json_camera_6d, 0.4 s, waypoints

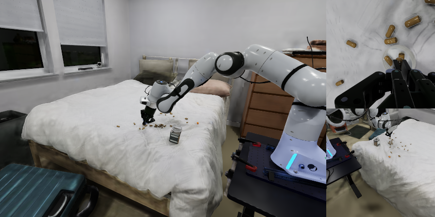R -134 107 1155, -36 76 54, 69 61 -40, 9. Camera 564, 4 -94 -35
{"arm": {"position": [-0.134, 0.107, 1.155], "rotation": [0.630, -0.224, 0.743, 0.687, 0.608, -0.399], "gripper": 0.009}}

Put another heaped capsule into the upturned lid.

{"arm": {"position": [-0.119, 0.101, 1.138], "rotation": [0.674, -0.157, 0.722, 0.616, 0.659, -0.432], "gripper": 0.000}}
